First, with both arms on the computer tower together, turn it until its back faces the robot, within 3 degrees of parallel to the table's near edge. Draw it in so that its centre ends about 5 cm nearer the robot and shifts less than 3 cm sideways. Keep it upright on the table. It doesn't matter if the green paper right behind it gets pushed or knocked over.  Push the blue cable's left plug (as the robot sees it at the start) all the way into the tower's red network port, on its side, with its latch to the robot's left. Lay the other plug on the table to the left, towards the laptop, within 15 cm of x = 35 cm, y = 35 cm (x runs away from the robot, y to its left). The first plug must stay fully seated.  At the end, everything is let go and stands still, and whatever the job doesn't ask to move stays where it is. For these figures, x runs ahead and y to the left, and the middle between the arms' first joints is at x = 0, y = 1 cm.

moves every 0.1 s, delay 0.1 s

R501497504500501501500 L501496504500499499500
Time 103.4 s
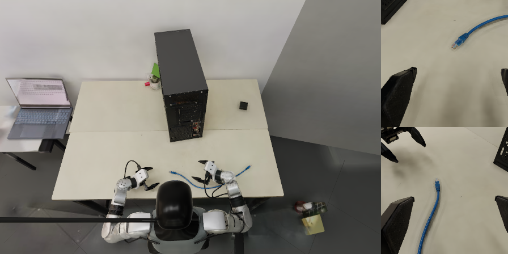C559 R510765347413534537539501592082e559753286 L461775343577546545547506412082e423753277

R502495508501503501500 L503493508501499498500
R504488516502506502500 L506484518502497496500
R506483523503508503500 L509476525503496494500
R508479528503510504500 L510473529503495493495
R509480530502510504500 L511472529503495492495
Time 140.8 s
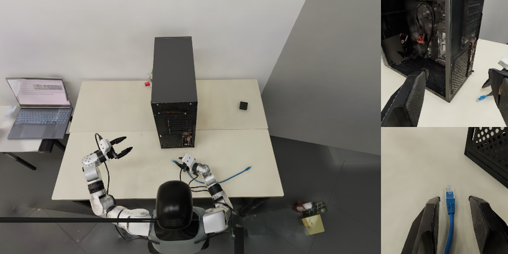C559 R486782365420539546550499587028e541759302 L434724365581507558559499419058e415734298

R499494503
R499494503
R499494502
R499495502
R499494502
R499495502
R499495502
R499495502
R499494502
R499494502
R499495502
R499495502
R499496502
R499496501
R499496501
R499496501
R499496501
R499496501
R500496501
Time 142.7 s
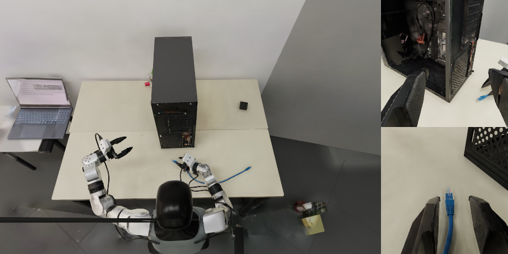C559 R486782365420538546549499587028e541759302 L434724365581507558559499419058e415734298

R500497501
R500498501
hold
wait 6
R499503500
R497506501
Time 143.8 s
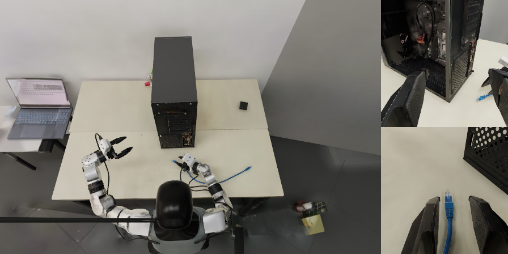C559 R486781365419537546549499587028e541759303 L434724365581507558559499419058e415734298

R496506501500499499500
R495507500
R495508499500497499500
R495508499
R496508499
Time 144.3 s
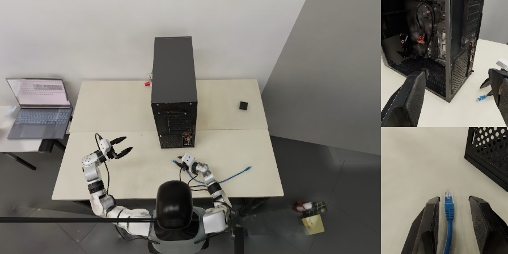C559 R485783366418536545548500588028e540759304 L434724365581507558559499419058e415734298

R495509499500498499500
R495508499
R495508499
R495509500
R495507500
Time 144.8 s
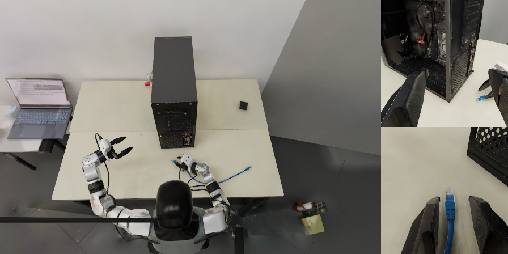C559 R484785366418536544548500588028e538759304 L434724365581507558559499419058e415734298

R496508500
R496509499
R495508499
R497508499
R498509498
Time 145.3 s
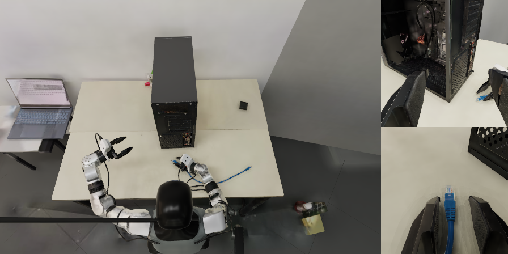C559 R483788367418536545548500588028e536759305 L434724365581507558559499419058e415734298

R498508498
R497509498
R498512497
R500500500500500500500
R500500500500500500500
